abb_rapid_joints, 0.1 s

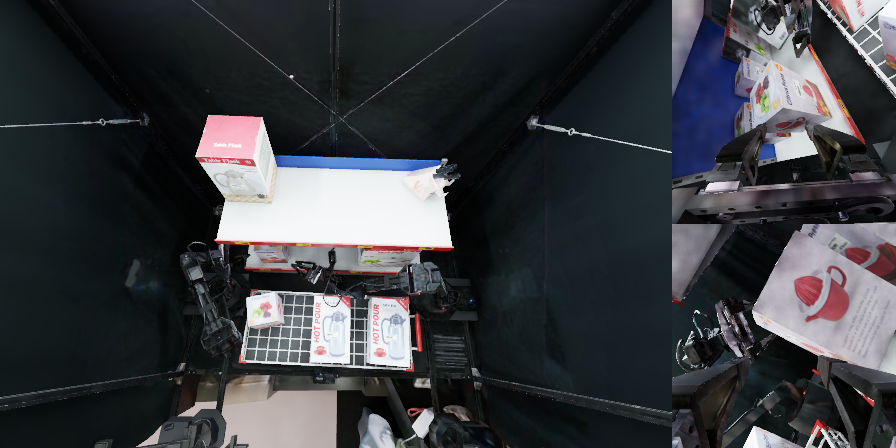R joints 0 25 14 35 -51 39, 88 141 228, 43 90 10, 45 -12 -89, 55. L joints 123 -62 58 116 -100 -28, 130 332 271, 36 -82 -44, -61 15 -78, 55. Camera -216 -6 1286, 41 -1 -91, 2 -100 2
T_ROB_R: MoveAbsJ [0.2,25.1,14.0,35.0,-51.0,38.7], vmax, fine, tool0;
T_ROB_R: g_MoveTo 55.2;
T_ROB_L: MoveAbsJ [122.6,-61.9,57.9,116.3,-100.4,-27.8], vmax, fine, tool0;
T_ROB_L: g_MoveTo 55.2;

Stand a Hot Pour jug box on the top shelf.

T_ROB_R: MoveAbsJ [3.3,17.3,19.6,38.5,-45.2,32.2], vmax, fine, tool0;
T_ROB_L: MoveAbsJ [115.7,-69.1,56.3,117.3,-96.9,-38.3], vmax, fine, tool0;
